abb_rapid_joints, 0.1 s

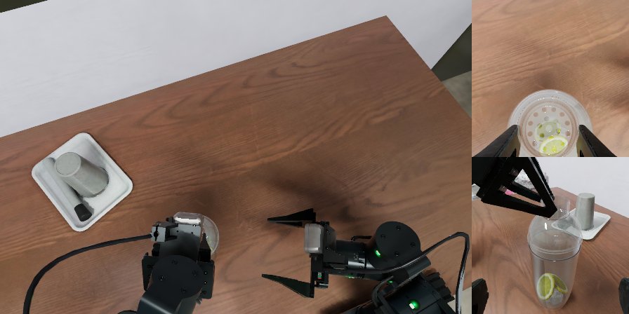R joints 6 29 12 5 -55 -10, 195 -96 216, 49 86 -13, 87 -49 0, 90. L joints -48 66 54 -31 -15 -14, 260 30 227, 67 -35 -66, -46 -89 0, 40. Camera 155 -14 760, 38 -14 -91, -37 -93 0
T_ROB_R: MoveAbsJ [5.5,29.5,11.6,4.9,-55.1,-10.3], vmax, fine, tool0;
T_ROB_R: g_MoveTo 90.3;
T_ROB_L: MoveAbsJ [-48.2,66.1,54.3,-31.1,-14.6,-13.6], vmax, fine, tool0;
T_ROB_L: g_MoveTo 39.8;

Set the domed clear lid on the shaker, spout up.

T_ROB_R: g_MoveTo 90.7;
T_ROB_L: MoveAbsJ [-48.2,66.1,54.4,-31.3,-14.6,-13.6], vmax, fine, tool0;
T_ROB_L: g_MoveTo 33.8;
